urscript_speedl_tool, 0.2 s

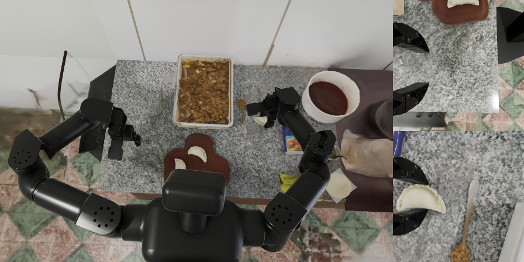R 354 1324 562, 0 100 -1, -23 1 97, 48. L -288 1208 405, -1 100 0, -100 -1 7, 61. Camera 1356, 1 93 36, 100 -1 0

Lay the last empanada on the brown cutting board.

speedl(in_tool([-0.002, 0.003, -0.060, 0.00, 0.00, 0.00]), a=5) # right
rq_move(144) # right
speedl(in_tool([0.000, 0.000, 0.000, 0.00, 0.00, 0.00]), a=5) # left
rq_move(106) # left
